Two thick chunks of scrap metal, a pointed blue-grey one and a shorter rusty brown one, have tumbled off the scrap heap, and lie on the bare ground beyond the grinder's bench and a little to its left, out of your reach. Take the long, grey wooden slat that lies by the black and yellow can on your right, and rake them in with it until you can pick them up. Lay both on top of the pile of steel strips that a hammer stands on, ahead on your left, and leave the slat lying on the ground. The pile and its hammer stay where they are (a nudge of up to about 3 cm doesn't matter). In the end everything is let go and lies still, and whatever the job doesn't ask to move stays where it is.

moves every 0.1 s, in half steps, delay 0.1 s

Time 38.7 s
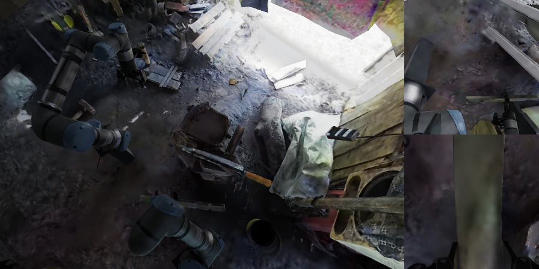C572 R447917272535593510501489599053 L408795411506588454597483481087

R243506649545394432490 L503524469467480513500
R258502667535384442490 L503524469467482513500
R295496693525384456490 L503524469467482513500
R326490713519384467490 L503524469466482511500
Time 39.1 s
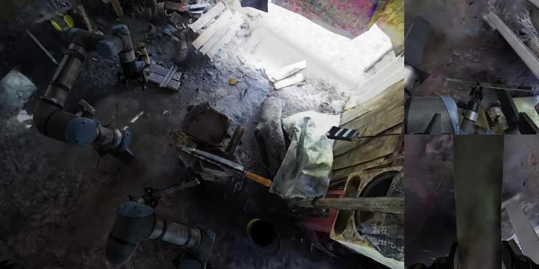C572 R417918291546577545453478585053 L409798408506582443599487491087

R379472732520394476490 L504522468466480511500
R424456745524402481490 L504522468467480513500
R468436753535412483490 L503522469469480512500
R497422760545420484490 L504520471471482511500
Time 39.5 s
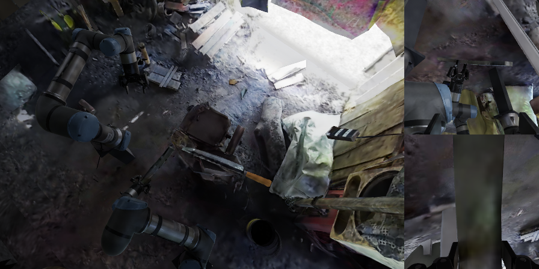C572 R402916318527569567419479555053 L409801404507574433600491501087

R524408763558426479490 L503520473472484509500
R541398766571432475490 L503518476475486510500
R556392763585436468490 L502516479477486509500
R567386762596438463490 L502514482480488509500
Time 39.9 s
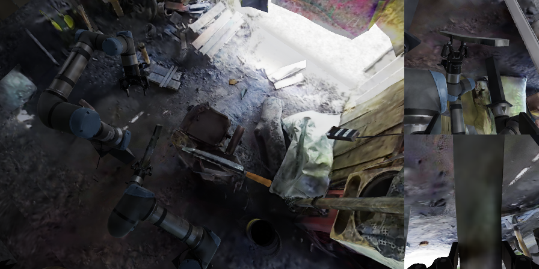C572 R402907346509554584407476526053 L409803401509566426600495508087

R574392741605440452490 L502512482481488508500
R579398720614440443490 L501512484483490507500
R570418668597454450490 L501508487488492504500
R559436617578466458490 L502506492492496503500
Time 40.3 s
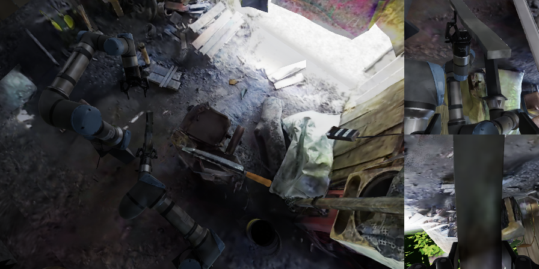C572 R407898371493524597401485497053 L410805399511561422599499513087

R546454570556480468490 L501504494494498502500
R531472534534490482490 L501502497
R516484516518496490490
R507492507509498496490
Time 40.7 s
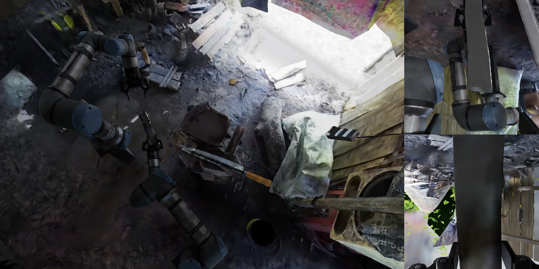C572 R412893380487503599401499487053 L410805399511560421599500513087

R502496503
hold
hold
hold
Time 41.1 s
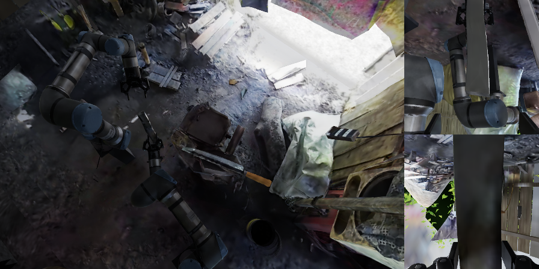C572 R413892380486500599401501486053 L410805398511559420599500514087

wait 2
L502516489
L504534478
L505560462501498497495
L509582450501498497495
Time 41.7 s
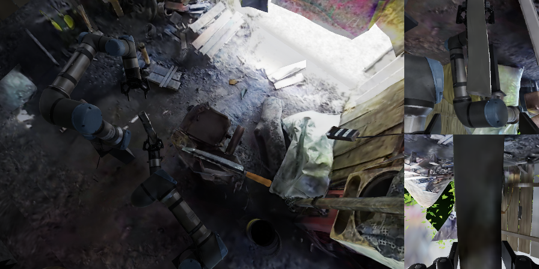C572 R413893380486501599401500486053 L410807397511559420599500514087

R500496500 L511600439501498497491
R500494500 L513612430501500497491
R500496500 L513610430501500497493
L513604430501500497495
